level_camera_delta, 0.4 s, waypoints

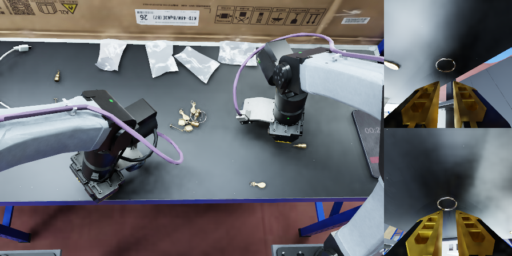R 257 691 295, 22 97 -3, 20 -1 98, 18. L -152 681 153, -24 95 -21, 65 0 -76, 19. Camera 704, 6 92 39, 100 -7 0

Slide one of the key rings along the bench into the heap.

R445510506499502499500 L500500500500500500499
